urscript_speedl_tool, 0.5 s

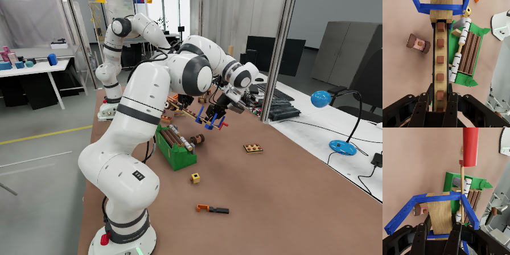R 92 522 896, -59 80 -8, -64 -52 -57, 43. L -52 517 1033, -28 84 -47, -56 -54 -63, 32. Camera 716, 0 53 85, 100 0 0

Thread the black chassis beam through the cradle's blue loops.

speedl(in_tool([0.001, 0.000, 0.000, 0.00, 0.00, 0.00]), a=5) # right
rq_move(242) # right
speedl(in_tool([-0.002, 0.001, 0.001, 0.00, 0.00, 0.00]), a=5) # left
rq_move(254) # left
